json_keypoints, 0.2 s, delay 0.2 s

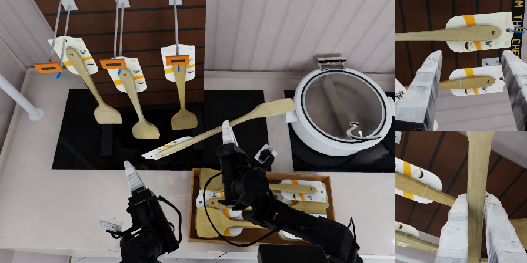R 397 95 374, 99 9 5, 8 -42 -90, 16. L 273 323 394, 86 48 16, -15 -6 99, 50. Camera 72 161 1042, 42 2 -91, 3 -100 0
{"right": {"points": [277.5, 83.9, 368.1, 395.4, 102.8, 389.8, 398.3, 87.7, 357.6]}, "left": {"points": [169.4, 264.5, 374.0, 267.1, 320.5, 428.2, 278.0, 324.7, 359.0]}}

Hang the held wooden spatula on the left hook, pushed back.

{"right": {"points": [257.4, 95.5, 371.2, 376.1, 84.8, 388.5, 377.1, 82.7, 368.7]}, "left": {"points": [206.5, 206.3, 351.4, 306.9, 267.6, 393.7, 314.5, 263.2, 324.4]}}
